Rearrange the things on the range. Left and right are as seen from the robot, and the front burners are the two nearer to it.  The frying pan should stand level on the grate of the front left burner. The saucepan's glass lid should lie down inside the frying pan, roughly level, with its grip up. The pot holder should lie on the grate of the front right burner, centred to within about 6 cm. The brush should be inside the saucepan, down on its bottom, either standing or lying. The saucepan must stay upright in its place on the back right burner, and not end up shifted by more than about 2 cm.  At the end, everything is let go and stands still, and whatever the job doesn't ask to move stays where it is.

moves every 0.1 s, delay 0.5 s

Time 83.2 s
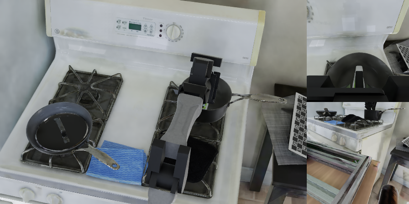C546 R537759505526556579595499469040

R486472456491500503500
R491490471492500503500
R495507484492500503500
R496515489492500503500
R497512491494500502500
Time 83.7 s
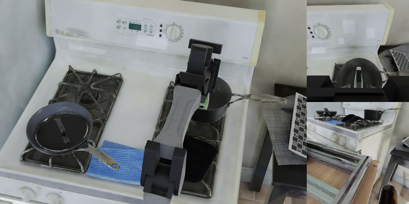C546 R534737495526553580595499469040

R498509493495500502500
R498508495496500501500
R499506496497500501500
R500503499
hold
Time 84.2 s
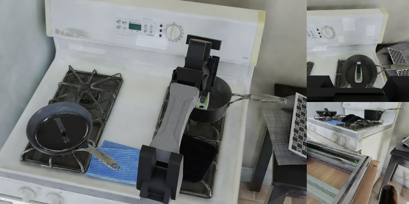C546 R532730487526556579595500469040

hold
R501500502
R501500502
R501500502
R501500502
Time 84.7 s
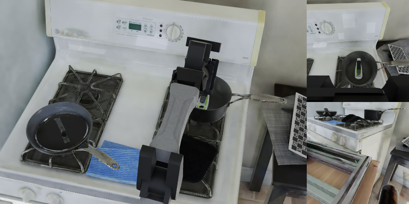C546 R531732485525560576595500469040

R501500502
R501499502
R501499502
R501499502
hold
hold
R501503501
R500503501
R501502500
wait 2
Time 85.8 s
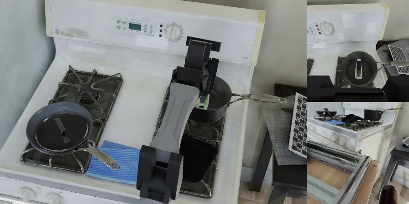C546 R531731485525559576595500469040

hold
hold
hold
hold
hold
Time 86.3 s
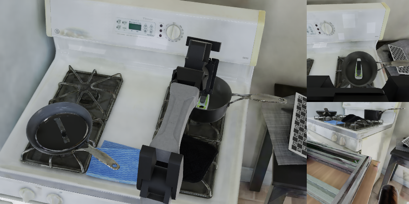C546 R531732486525560576595500470040

hold
hold
hold
hold
hold
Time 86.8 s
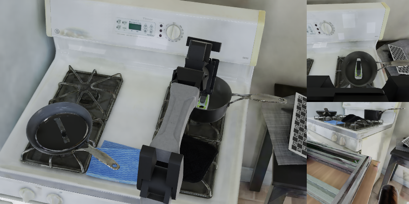C546 R531732486525560576595500469040

done
